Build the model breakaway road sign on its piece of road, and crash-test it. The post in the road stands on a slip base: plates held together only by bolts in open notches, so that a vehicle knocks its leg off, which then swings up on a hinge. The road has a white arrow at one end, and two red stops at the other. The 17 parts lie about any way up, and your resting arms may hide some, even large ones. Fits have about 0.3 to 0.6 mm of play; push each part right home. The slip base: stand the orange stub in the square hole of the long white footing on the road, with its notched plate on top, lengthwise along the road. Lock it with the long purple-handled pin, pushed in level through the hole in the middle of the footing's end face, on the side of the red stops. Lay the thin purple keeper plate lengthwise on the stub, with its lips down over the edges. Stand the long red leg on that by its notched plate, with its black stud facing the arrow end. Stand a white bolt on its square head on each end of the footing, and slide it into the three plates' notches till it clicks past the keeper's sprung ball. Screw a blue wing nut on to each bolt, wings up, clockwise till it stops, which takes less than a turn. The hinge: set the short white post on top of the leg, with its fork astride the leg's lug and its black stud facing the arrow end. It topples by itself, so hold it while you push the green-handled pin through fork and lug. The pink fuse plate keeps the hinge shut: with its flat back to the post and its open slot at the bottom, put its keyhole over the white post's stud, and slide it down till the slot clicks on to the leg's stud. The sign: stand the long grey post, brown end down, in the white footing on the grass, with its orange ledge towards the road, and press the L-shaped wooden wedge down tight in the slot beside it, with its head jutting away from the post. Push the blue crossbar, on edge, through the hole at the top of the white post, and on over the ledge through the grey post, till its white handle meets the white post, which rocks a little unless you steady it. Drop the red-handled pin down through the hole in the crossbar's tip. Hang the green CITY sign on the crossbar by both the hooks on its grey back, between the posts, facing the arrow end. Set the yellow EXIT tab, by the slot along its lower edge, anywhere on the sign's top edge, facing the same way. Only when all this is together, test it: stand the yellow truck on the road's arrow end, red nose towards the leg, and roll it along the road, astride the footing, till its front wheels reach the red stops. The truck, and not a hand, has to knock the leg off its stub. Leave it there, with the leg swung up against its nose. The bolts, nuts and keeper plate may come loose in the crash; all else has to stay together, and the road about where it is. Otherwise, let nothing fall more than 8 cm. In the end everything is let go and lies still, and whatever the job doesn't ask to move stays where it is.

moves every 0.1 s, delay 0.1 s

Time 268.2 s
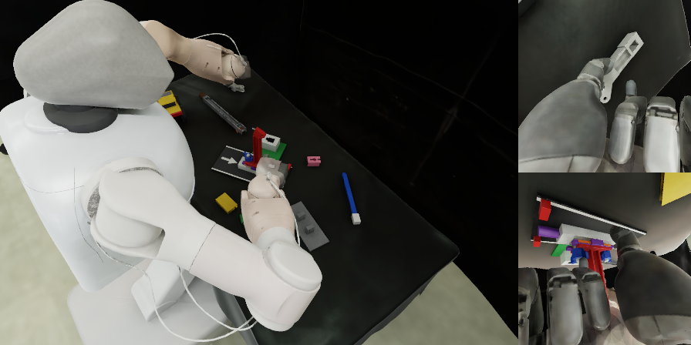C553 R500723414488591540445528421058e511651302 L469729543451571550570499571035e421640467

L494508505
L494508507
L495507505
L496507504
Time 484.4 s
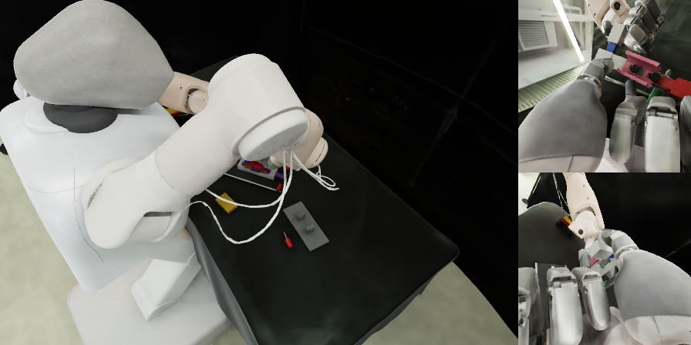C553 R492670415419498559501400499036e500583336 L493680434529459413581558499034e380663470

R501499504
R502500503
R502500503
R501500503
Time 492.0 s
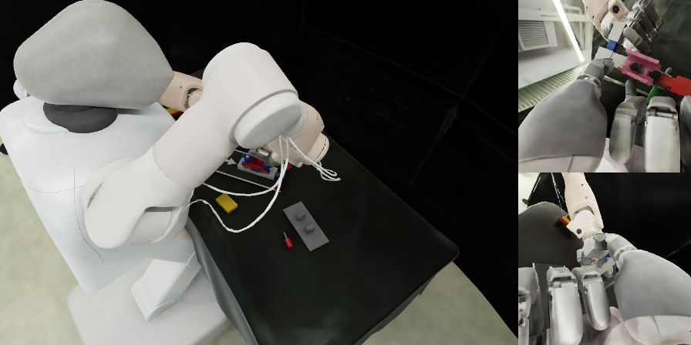C553 R492669417419498559502400500017e498582341 L493680435529459413581558499034e380663470

L496501506503496498500
L494500504506493497500
L494501501509490497500
L496502499511487496500
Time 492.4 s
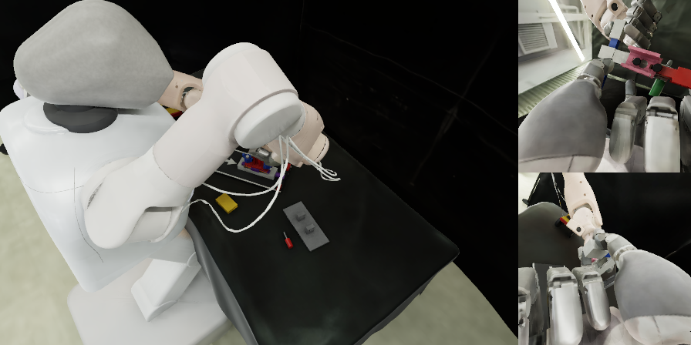C553 R492669417419498559502400500017e498582341 L491680437534464413583556509034e376661471

L496502498511486496500
L496502498511486496500
L497503498512486496500
L497503498512486496500
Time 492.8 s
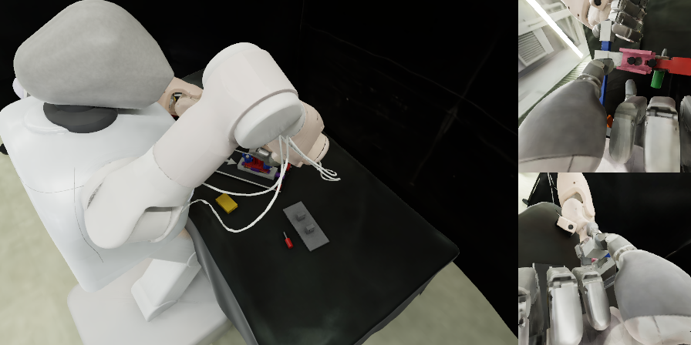C553 R492669417419498559502400499017e498582341 L490681436550476417581547536034e370660471

L496502498512487496500
L496502498512487496500
L497502498511486495505
L497502497511487496505
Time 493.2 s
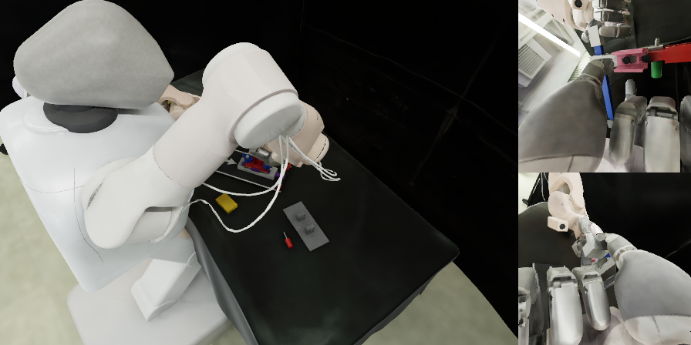C553 R492669417419498559502400499017e498582341 L488682436566487426573533560034e366660470

L498501497506493498500
L498501499506493498500
L498502498509490497500
L498502497507492497500e497510493
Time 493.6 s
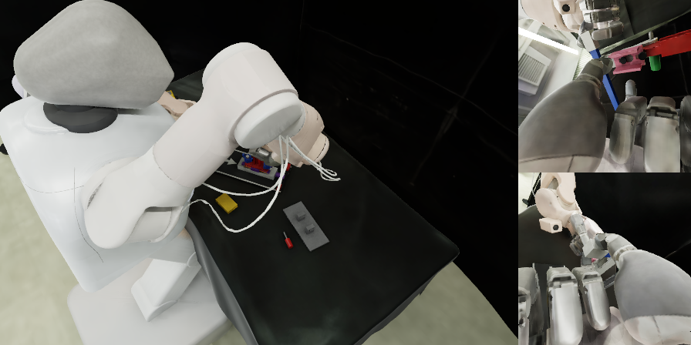C553 R492669417419498559502400499017e498582341 L487682435576493435565521573037e365662469

L498501498507492497500e496511492
L497502498508490497500
L498501498507491497500
L498502497507491497500
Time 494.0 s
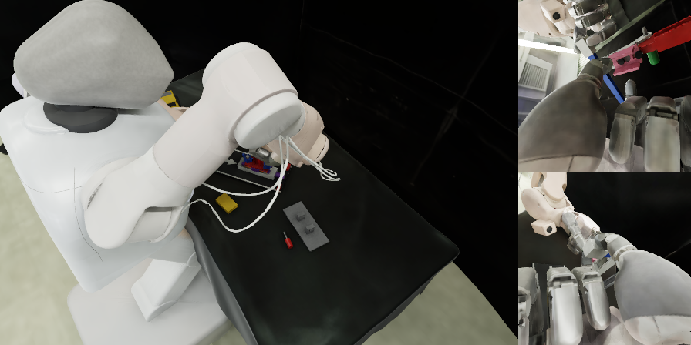C553 R492669417419498559502400499017e498582341 L486683434584496446555509583037e364665466

L498502497508490497500
L498501498506492498500e497513489
L499500499506494498500e493516485
L498502498506493498500
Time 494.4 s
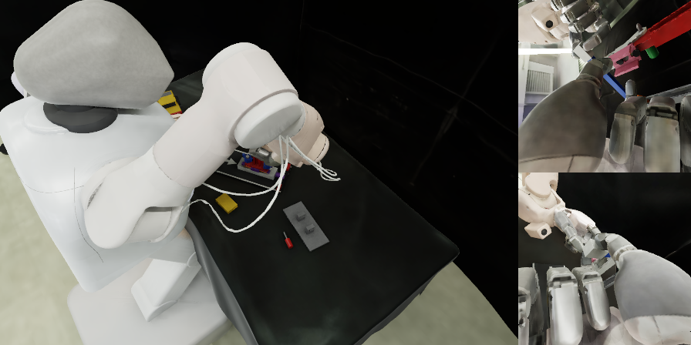C553 R492669417419498559502400499017e498582341 L486683434590498456543498590037e364670463

L499502498505493498500
L499502498503495499500e492517480
hold
hold
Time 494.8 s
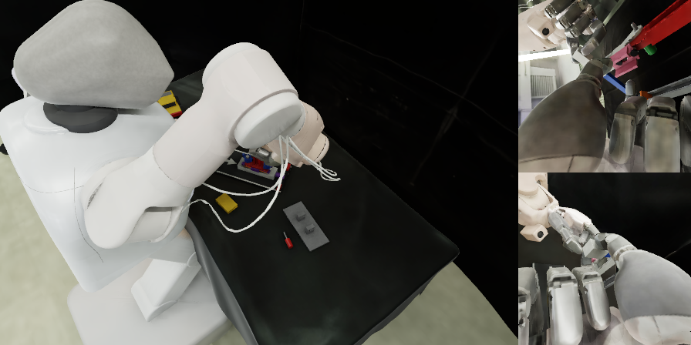C553 R492669417419498559502400499017e498582341 L485684433593499464536491593037e361676456

hold
hold
hold
hold
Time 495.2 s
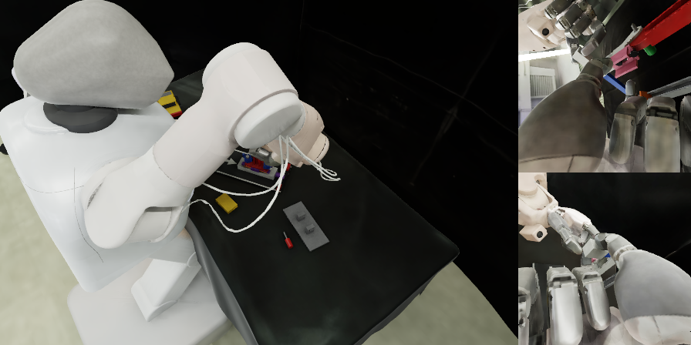C553 R492669417419498559502400499017e498582341 L485684433593499464536491593037e361677455

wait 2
L503500500
L505499499
L505499498501500500500
L504500498e496511485
L504500499e494513481
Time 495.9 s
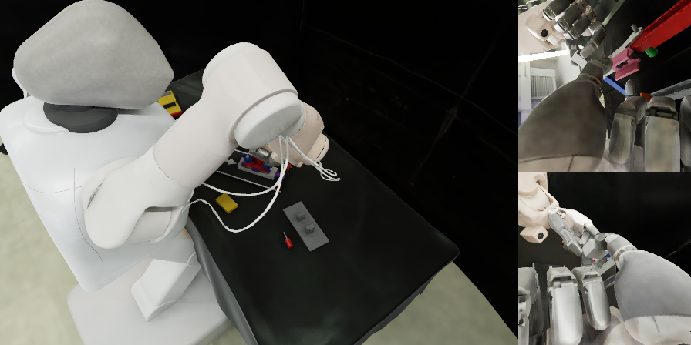C553 R492669417419498559502400499017e498582341 L487684432593499464536490593037e362678454

L503501499
L503500499
L503500499e497509486
L503500499e495511481
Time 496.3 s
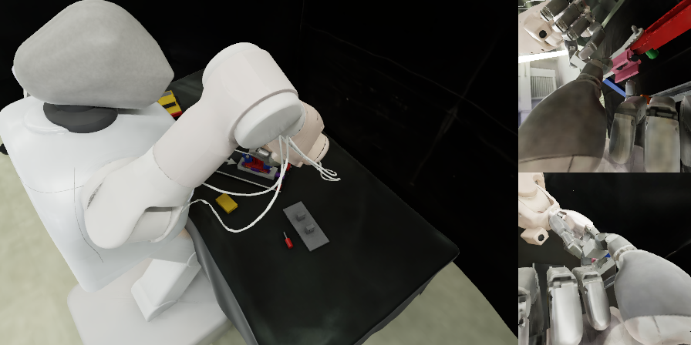C553 R492669417419498559502400499017e498582341 L488684432593499464536490593037e361681449

L503501499
L503501499
L503500499e498508485
L503500499e498510481
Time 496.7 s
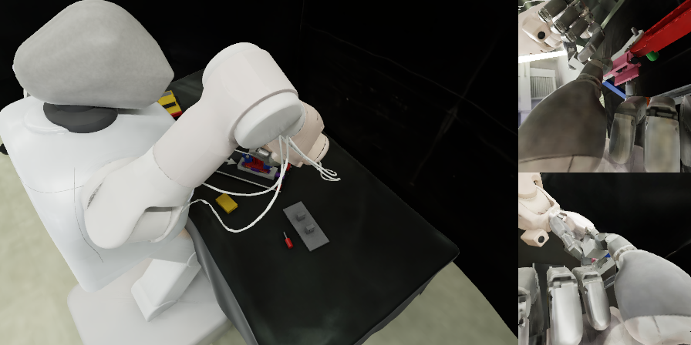C553 R492669417419498559502400499017e498582341 L490684432593499464536490593037e361684444

L503501499
L504501499
L503500499
L501500499500500500496e499505489
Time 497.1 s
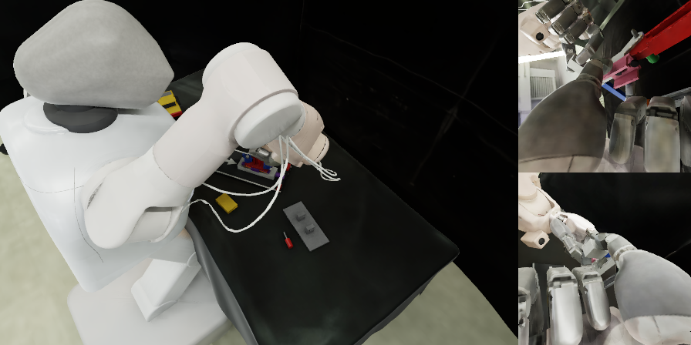C553 R492669417419498559502400499017e498582341 L491684431593499464536490593037e361687440

Le498504489
hold
hold
hold
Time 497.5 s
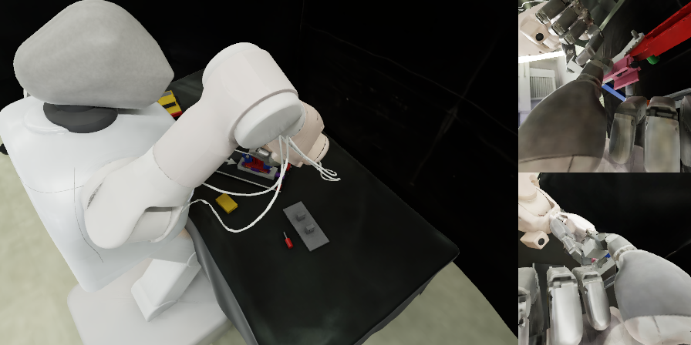C553 R492669417419498559502400499017e498582341 L491684431593499464536490593036e361688437

hold
L500500500500500500491
L500500500500500500491
hold
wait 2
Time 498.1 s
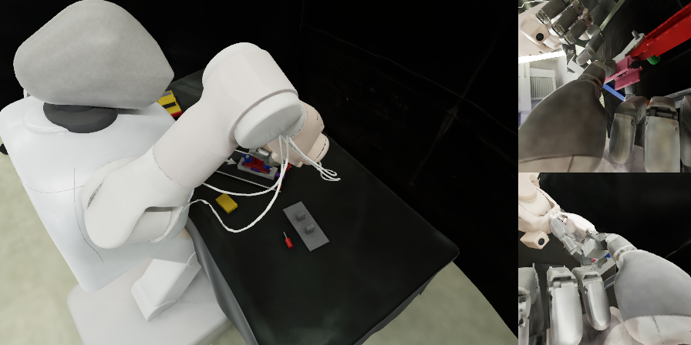C553 R492669417419498559502400499017e498582341 L491684431593499464536490593026e361688437

hold
L500500500500500501488
L500500500500500501488
L500500500500500500492
L500500500500500500492
L500500500500500500492
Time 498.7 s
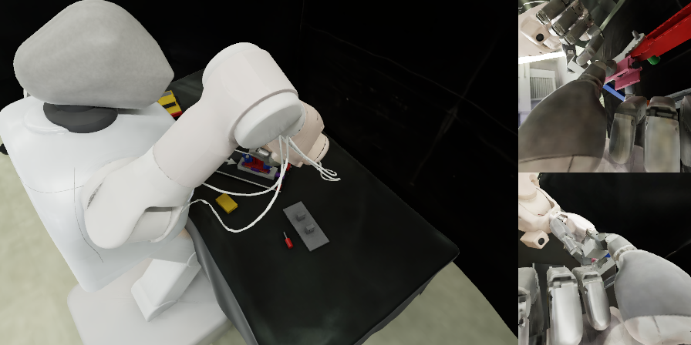C553 R492669417419498559502400499017e498582341 L491684431593499464536490593025e361688438

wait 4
L501500501
L501500502499500501490
R500500499 L501500502
R500500499499500500490 L501501502498500501490e498504490
L501501503e498505488
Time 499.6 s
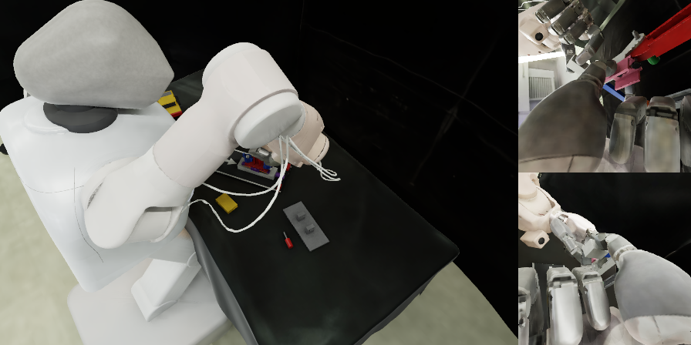C553 R493669417419498559502400500017e498582341 L491684431593500463536492593025e361688437

R499500499499500501490 L500500503498500500490
R499500498 L500500503498499500490
R499500498498500500490 L501501504498499501490
R499500498 L501501505
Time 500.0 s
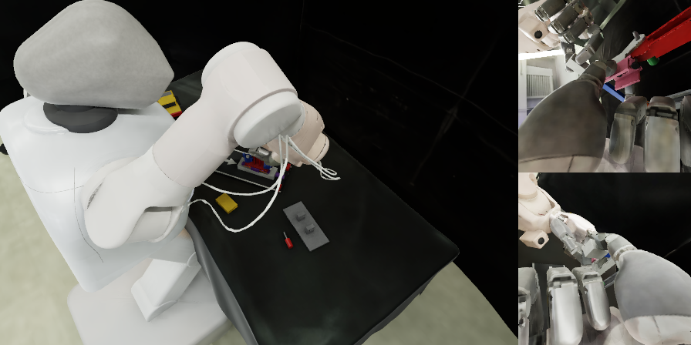C553 R493669417420499560502400500017e498582341 L492684431593499463537494593025e360689434

R499500498 L501501505498499501490
R498500498 L501500505e499502494
R498500498 L500501505e499502494
R498500498 L500501505
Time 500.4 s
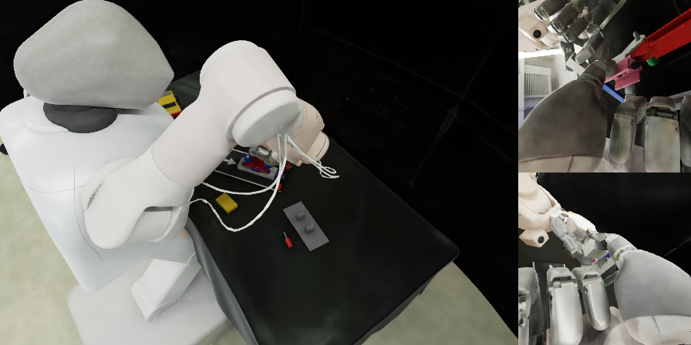C553 R493669417420500561502400501017e497581341 L492684431593499462538496593025e360690434

R498500498 L500500505
R498500498 L500500505
R498500498 L500501505
R498500498 L500501505
R498500498 L500500504
R498500498 L500500504
R498500498 L500501505
R498500498 L500501505
R498500498 L500500505
R498500498 L500500505
R498500498 L500501505500497500490
R498500498 L500501504500496500490
R498500498 L500501505499495500490
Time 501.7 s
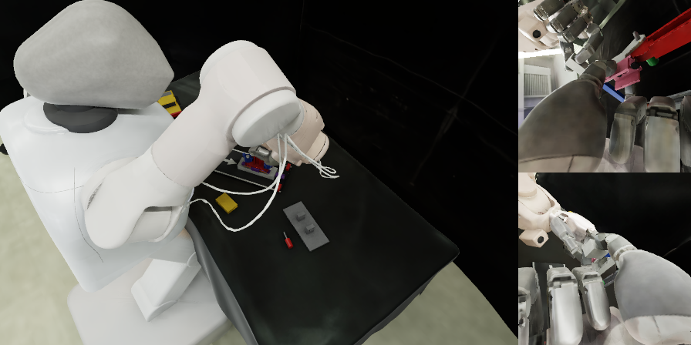C553 R493669417420500561502400501017e497581341 L492684431593499463536496593025e360690433

R498500498 L500501505499495500490
R498500498e500501501 L500500505500497501490e500501499
R498501498 L500500505500497501490
R498500498e501501501 L500501505500497500490e501499503
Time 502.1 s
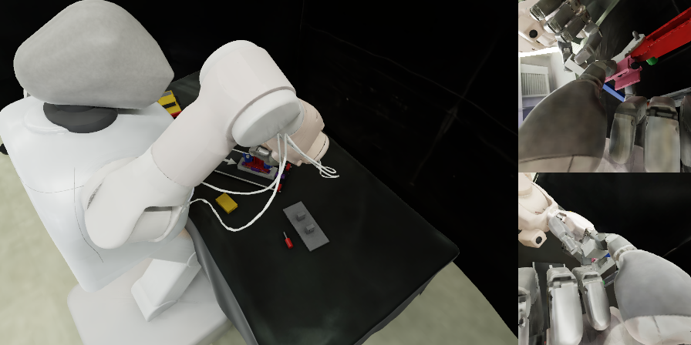C553 R493669417420500561502400501017e497581341 L492684431594500467533496594025e360690432

R498500498e501501500 L500501505e502497509
R498500498501498501490 L500500505499497500490
R498501498 L500500505499497500490
R497500498 L500500505
